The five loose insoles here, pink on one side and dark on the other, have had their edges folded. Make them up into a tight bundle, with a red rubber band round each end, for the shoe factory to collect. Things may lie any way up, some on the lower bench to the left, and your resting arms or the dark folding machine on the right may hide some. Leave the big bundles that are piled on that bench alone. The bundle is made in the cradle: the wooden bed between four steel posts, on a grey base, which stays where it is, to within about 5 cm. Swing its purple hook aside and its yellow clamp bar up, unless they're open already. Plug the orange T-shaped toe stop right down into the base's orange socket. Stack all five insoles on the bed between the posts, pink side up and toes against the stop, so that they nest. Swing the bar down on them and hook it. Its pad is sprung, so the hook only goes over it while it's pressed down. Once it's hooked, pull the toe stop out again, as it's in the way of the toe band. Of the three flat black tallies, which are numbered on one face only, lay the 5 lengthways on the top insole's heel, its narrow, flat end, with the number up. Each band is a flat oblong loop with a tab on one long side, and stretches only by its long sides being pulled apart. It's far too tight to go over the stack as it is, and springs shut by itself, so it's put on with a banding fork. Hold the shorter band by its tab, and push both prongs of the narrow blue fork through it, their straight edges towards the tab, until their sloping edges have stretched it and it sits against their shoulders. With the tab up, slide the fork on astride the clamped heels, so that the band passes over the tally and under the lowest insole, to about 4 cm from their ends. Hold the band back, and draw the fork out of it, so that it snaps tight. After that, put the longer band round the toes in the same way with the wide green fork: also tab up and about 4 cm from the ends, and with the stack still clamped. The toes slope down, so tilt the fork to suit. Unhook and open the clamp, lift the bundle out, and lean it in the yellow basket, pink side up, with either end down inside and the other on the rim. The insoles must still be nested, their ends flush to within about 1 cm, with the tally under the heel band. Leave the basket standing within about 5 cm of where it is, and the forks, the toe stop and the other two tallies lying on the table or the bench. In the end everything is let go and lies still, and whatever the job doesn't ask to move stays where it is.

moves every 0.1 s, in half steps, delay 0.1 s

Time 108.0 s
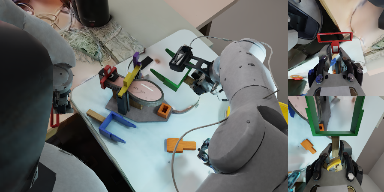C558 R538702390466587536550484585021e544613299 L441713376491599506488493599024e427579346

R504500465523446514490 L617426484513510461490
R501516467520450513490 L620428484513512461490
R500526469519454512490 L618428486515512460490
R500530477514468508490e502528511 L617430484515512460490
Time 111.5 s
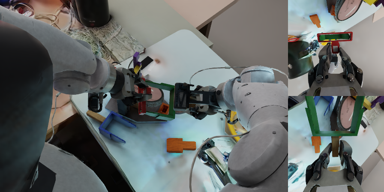C558 R528704374439574527508472596021e549612293 L502679369561576524496472596024e421569333

R492496505502494499490
R485490509503490498490
R475486516506486499490
R468488520506484501490
R468492513503488505490
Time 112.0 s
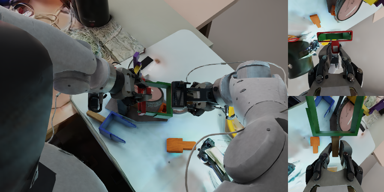C558 R524701376438574524499469595021e547612295 L502679369561576524496472596024e421569333

R470496505501494506490
R474496500500498507490
R471496499501498509490
R468500498500496514490
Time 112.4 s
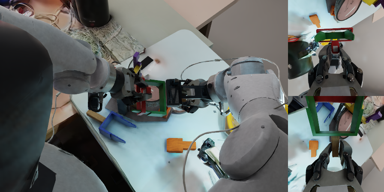C558 R519700376434571523498468595021e547613297 L502679370561576525496472596024e421569333

R467502499499494517490
R475504501499496517490e498524515
R475504501499496517490
R477502500501496516490
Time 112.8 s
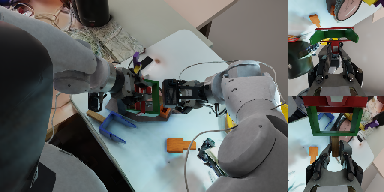C558 R514701376426564520498468595021e547616298 L502679370561576525496472596024e421569333

R479500501500496514490
R487498501500498507490
R492498503
R494496501
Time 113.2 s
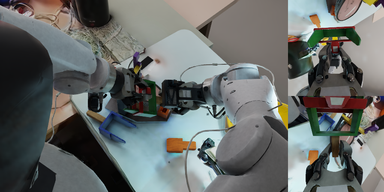C558 R512701376422559518499469595021e547619300 L502679369560576525496472596024e421569333

R494496501
R494496501
R494496501
R494498501
R494498501
R494496501 L500500500500500500515
R494496501 L500500500500500500515
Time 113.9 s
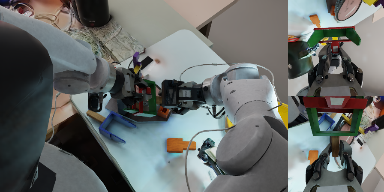C558 R512701376422559519499469595021e547619300 L502679369560576525496472596024e421569333

R497498502 L500500500500500500513
R501500502
L501492497
L501484494
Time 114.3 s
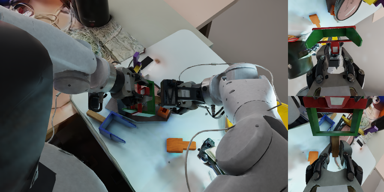C558 R511701376421559518499469595021e547619300 L502679370561576525496472596038e420569332

R508496502 L505474492
R514492500 L506468491
R518488498e494492501 L506468491
R522486498e496490500 L505472492
